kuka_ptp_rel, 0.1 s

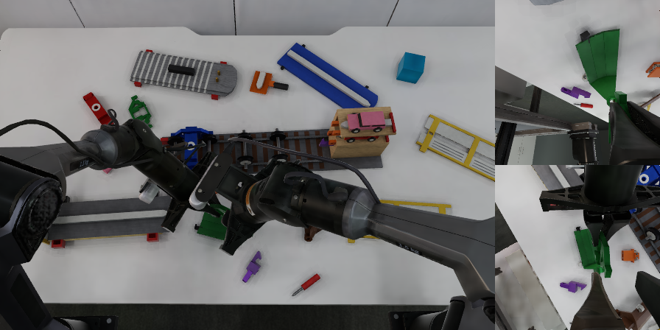R joints 60 98 -65 -6 42 3, 206 20 178, 18 29 -94, 87 -49 2, 41. L joints -21 114 -55 -50 53 -44, 232 71 90, -30 -54 -79, 87 -49 1, 8. Camera 11 5 845, 38 0 -92, -2 -100 -1

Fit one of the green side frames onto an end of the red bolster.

R: PTP_REL {A1 -0.22, A2 0.78, A3 0.35, A4 0.46, A5 -1.51, A6 -0.42}
R: GRIP(39.8)
L: GRIP(0.0)
